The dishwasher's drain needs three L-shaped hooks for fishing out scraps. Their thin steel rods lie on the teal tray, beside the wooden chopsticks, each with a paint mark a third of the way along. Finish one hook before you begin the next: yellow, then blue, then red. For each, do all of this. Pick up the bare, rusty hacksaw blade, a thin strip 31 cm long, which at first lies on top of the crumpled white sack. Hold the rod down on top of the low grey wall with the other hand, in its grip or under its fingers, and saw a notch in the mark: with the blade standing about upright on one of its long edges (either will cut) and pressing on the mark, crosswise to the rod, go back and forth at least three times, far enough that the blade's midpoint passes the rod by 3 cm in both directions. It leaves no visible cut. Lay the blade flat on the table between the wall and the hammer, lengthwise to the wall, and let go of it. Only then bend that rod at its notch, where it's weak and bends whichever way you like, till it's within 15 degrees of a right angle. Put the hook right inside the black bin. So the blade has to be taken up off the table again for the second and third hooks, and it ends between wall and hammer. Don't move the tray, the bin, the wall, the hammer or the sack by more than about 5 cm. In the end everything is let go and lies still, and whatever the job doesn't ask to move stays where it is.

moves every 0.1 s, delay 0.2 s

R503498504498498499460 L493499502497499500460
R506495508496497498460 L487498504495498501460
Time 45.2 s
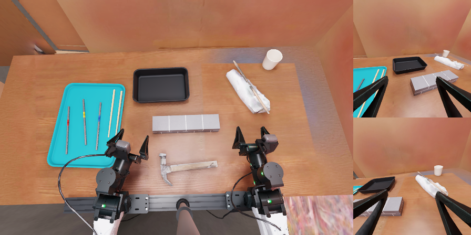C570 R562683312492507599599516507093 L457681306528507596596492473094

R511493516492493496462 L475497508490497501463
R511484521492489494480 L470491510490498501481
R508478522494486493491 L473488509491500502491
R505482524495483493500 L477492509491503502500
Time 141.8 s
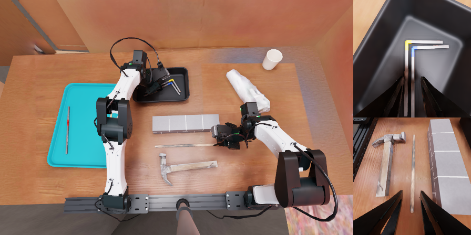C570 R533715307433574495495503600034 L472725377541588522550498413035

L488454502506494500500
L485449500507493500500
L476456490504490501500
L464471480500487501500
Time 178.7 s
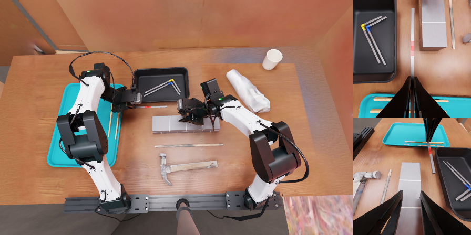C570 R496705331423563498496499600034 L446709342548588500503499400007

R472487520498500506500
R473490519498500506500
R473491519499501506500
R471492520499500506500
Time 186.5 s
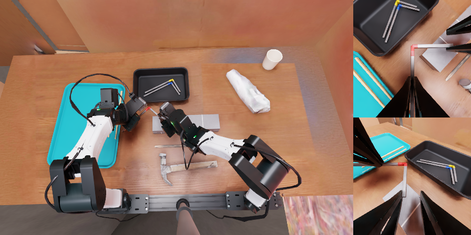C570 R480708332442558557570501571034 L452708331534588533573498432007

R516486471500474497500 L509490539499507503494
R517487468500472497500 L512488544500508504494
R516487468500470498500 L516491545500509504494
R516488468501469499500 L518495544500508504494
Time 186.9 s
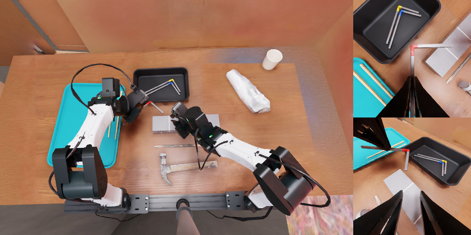C570 R493704329441563551565499576034 L453705339534589530571496430007

R517490469501469500500 L520498545500508504494
R504490474502473502500 L513500532500506503494
R504491474502472502500 L514505532501506503494
R510493472501471501500 L516508534500507503494
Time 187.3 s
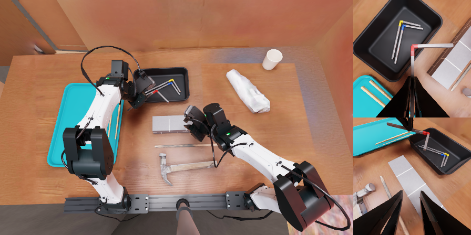C570 R506703323438568539553499585034 L459703351534590526566497425007

R518491472502470502500 L521512541499509503494
R504486480505474505500 L515511529499507503494
R503485482506473506500 L513518526500507503494
R510488479504472505500 L513524526500507504494
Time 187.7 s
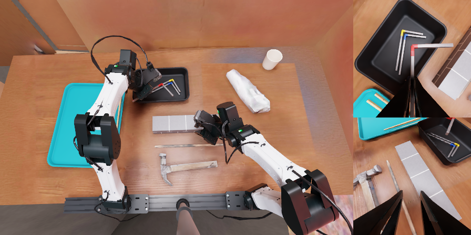C570 R516705317438574525540502592034 L464704361534591523561497421007

R516487482505471505500 L516531530500508504494
R514487489509470507500 L514540522498509504494
R511490493510470507500 L510541515498508503494
R508496494509472507500 L506537512499507503494
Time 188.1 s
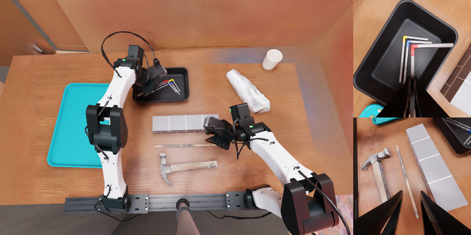C570 R527707309438578510527509596034 L469711369533592520557498418007

R499493499510476509500 L504526510501506502494
R494496503510481510500 L504517510502505502494
R490498505508484510500 L503513508502504502494
R490501503506487509500 L503513507502503501494
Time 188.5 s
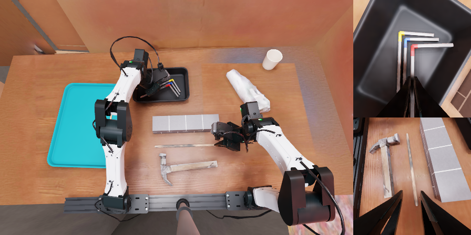C570 R534710306439579500509508599034 L470721371533593516553496415007

R489500502504489509500 L503514506501503501494
R489499501504490509500 L503515503500503501494
R489500501503491509500 L502517502499503502494
R488501501503492509500 L502516502499503501494
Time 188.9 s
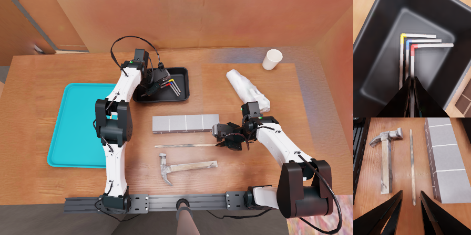C570 R535713306439580497502505600034 L470721372533593518552498415007

R487502501503493509500 L502515502499502501494
R487504500502494509500 L502513502
R487502498501494509500 L502512502
R487499497500494509500 L502512501
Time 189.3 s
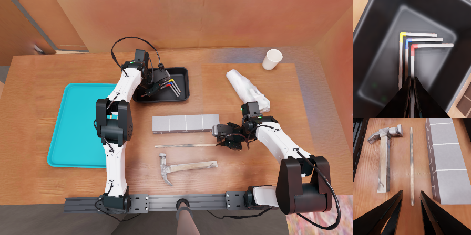C570 R536714307439580497500503600034 L470722372533593517551498414007

R487497498501494509500 L502513501
R487496498501495509500 L502511501
R487496498501495509500 L502506501
R487496499501495509500 L501500503
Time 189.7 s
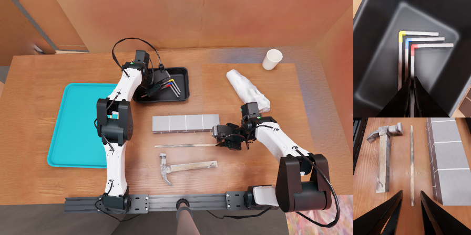C570 R536716307440580497499503600034 L470725372533593516551497414007

R488496498500495509500 L501499503
R489495499501496508500 L500499503
R492494500501498506500 L500499502
R494495501501499504500
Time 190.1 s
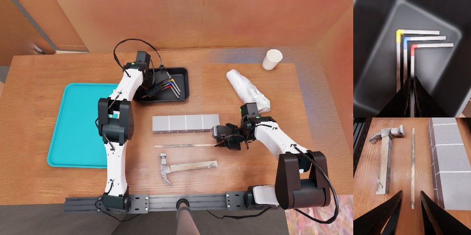C570 R534716306437577495497504600034 L471726372532593516550497413007

R497497501
R499498501
hold
hold
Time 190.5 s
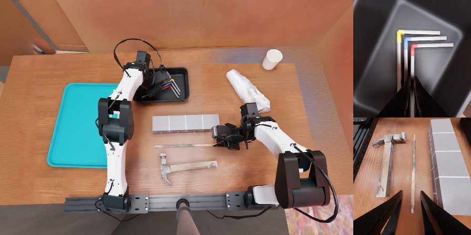C570 R533715306433574495495503600034 L471726373532593516550498413007

hold
L500498501500500500529
L500497501500500500529
L500486504503500500519
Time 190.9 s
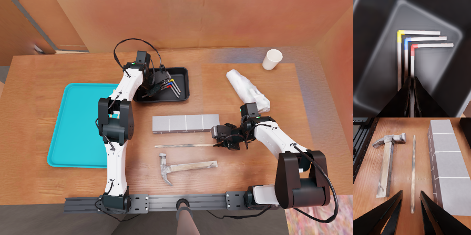C570 R533715306433574495495503600034 L471726373532593516550498413012

L501477504504500500500
L500458501506500499500
L499439498507500499500
L496426486507500499500
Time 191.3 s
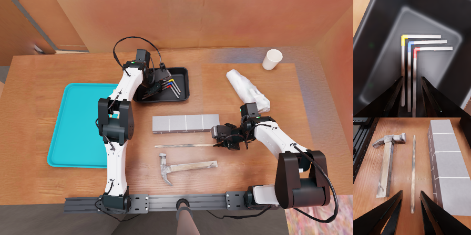C570 R533715306433574495495503600034 L471723375532593518550500413035

L494419479508500499500
L493435476506500499500
L492459473
L493486478
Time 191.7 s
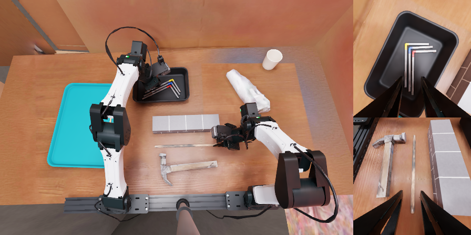C570 R533715306433574495495503600034 L471704372533591525550505413035

L495500482495500501500
L496500486496500501500
L496498489
L495498490
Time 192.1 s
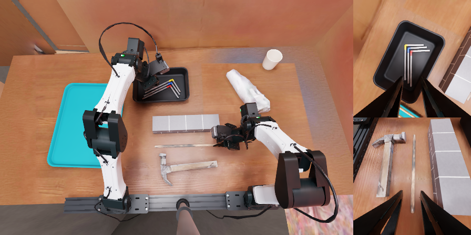C570 R533715306433574495495503600034 L470697368533591526550506413035

L495498491
L496497492
L497495495
L498495498
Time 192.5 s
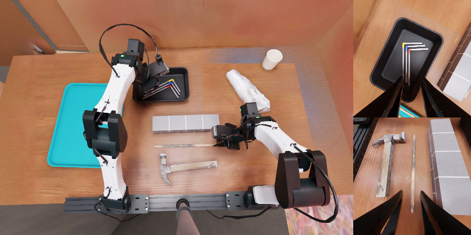C570 R533715306433574495495503600034 L470698367533591523549504413035

L498497499
L498501499
L498502500
L498501500
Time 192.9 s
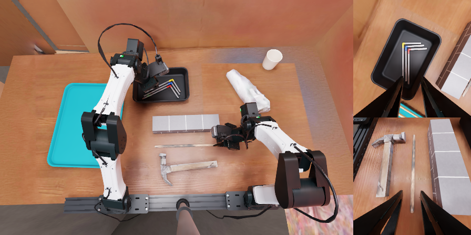C570 R533715306433574495495502600034 L470697366533591524549505413035

hold
hold
hold
hold
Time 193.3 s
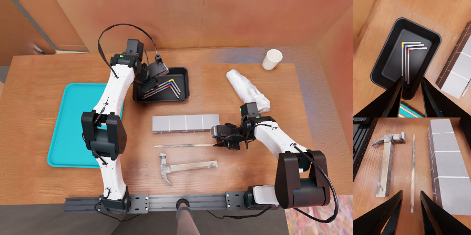C570 R533715306433574495495502600034 L469697366533591524549505413035

hold
hold
hold
hold
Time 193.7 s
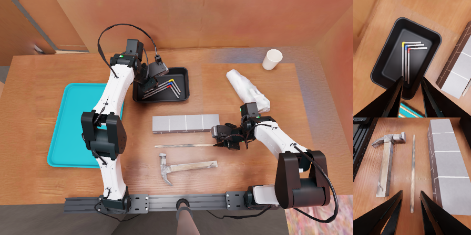C570 R533715306433574495495502600034 L469697366533591524549505413035

hold
hold
hold
hold
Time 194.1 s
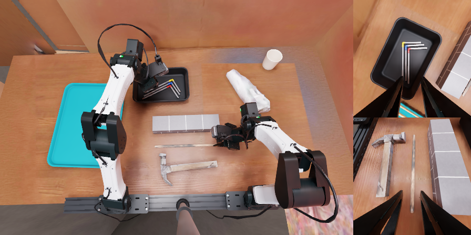C570 R533715306433574495495502600034 L469697366533591524549505413035

hold
hold
hold
hold
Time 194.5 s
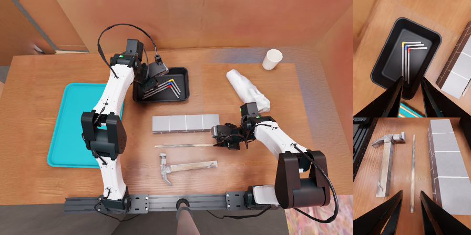C570 R533715306433574495495502600034 L469697366533591524549505413035

done
